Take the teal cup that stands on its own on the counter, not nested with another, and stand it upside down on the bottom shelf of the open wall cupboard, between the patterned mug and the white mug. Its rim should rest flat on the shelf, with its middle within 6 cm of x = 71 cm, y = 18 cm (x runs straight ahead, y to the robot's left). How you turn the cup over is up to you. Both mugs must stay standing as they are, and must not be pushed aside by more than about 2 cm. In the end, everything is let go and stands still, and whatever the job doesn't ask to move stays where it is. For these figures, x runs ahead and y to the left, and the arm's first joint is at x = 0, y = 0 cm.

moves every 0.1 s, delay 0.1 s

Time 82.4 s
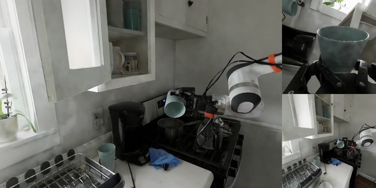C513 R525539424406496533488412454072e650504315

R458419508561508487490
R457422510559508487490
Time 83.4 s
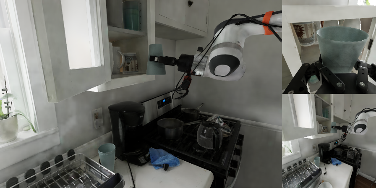C513 R506495427408483537463498407072e634501313

R485493510504500501490
R487497509
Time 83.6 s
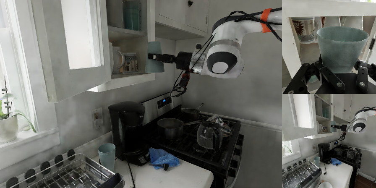C513 R505493428409483537463499407072e633501314

R489500507
R489501506
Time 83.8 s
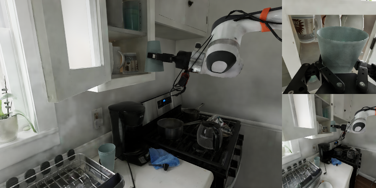C513 R505493428409483537463499407072e632501314

R489501506
R489501506
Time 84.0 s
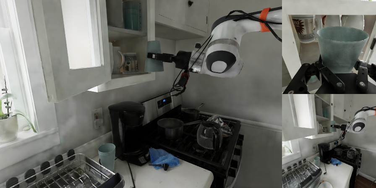C513 R504493428409483537463500407072e632501315

R491501506
R493500504
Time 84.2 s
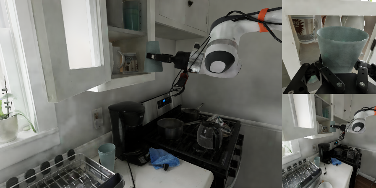C513 R503494429409483537462500407072e631500316

R496498502
R498497499
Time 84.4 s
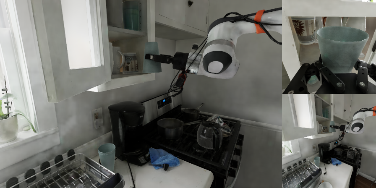C513 R502494430409482537463500407072e631500317

R500497498
R501498497
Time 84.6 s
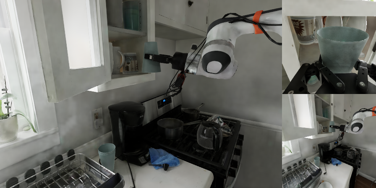C513 R502493430409482536463500407072e630500317

R502499497
R502500498
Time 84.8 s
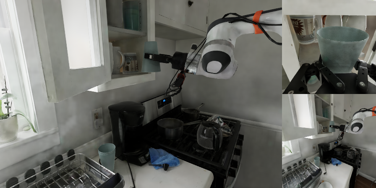C513 R501493430409481536463500407072e630500317

R502500498
R502500498
R502501498
R502501498
R502501498
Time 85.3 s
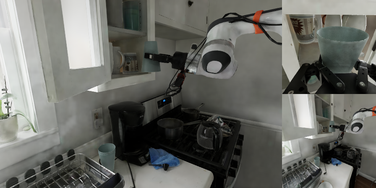C513 R501493430409481536463501407072e630500317

R502502499
R502502499
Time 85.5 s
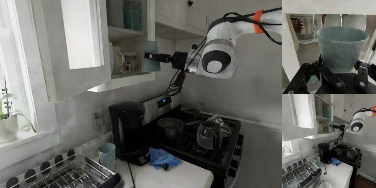C513 R502492430409481536463501407072e630500317

R502503499
R501503499
R501502499
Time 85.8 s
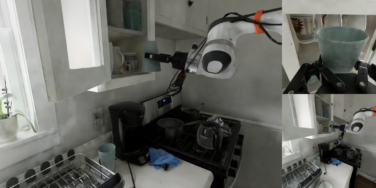C513 R502493430409481536463501407072e631500317

hold
hold
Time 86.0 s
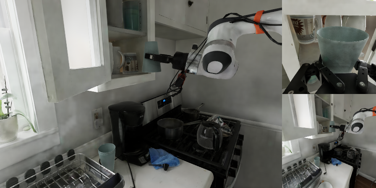C513 R502493430409481536463501407072e631500317

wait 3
R493498503
R486497506
R470498512
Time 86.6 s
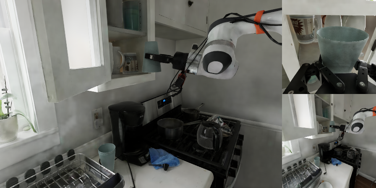C513 R502493429409481536463501407072e630500317

R455499520
R440501529
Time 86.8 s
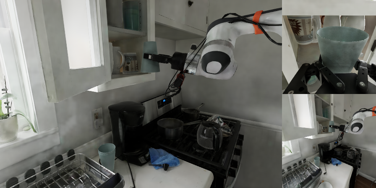C513 R498493429408481535464500407072e628499319

R431504536
R431505540
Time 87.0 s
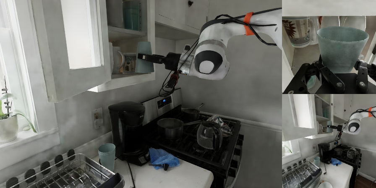C513 R490494431408480534465500406072e624498324

R433505540499502498490
R444504537499503498490
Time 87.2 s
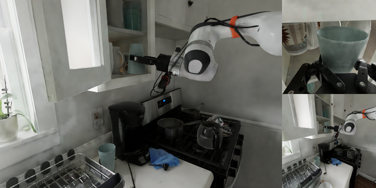C513 R481495434408480534466500406072e619497332

R453504532499503498490
R465505526499503499490
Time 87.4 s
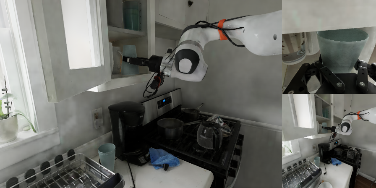C513 R474496438408481534466500406072e615497340

R474505521500503499490
R483506515500503498490
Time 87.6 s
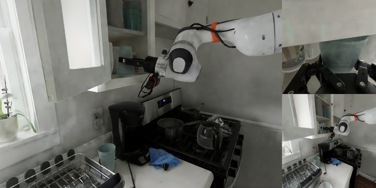C513 R470497440408480534465499406072e613498344

R488506511500503498490
R492505508500502497490
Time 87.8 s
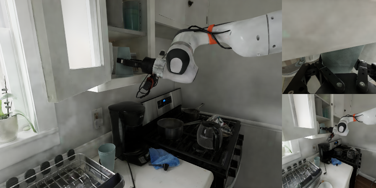C513 R469498441408480534465499406072e612498346

R493504507500502497490
R494503507500502497490
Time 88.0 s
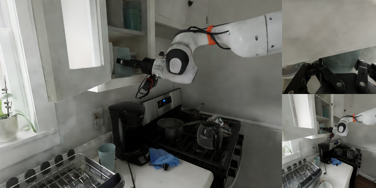C513 R469498441408480534465499406072e612498347

R494503506500502497490
R494504506500502497490
R494504506500502497490
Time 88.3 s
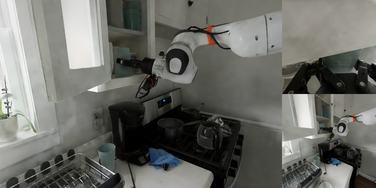C513 R469498442408480535465499407072e612498347

R494503506
R495502504
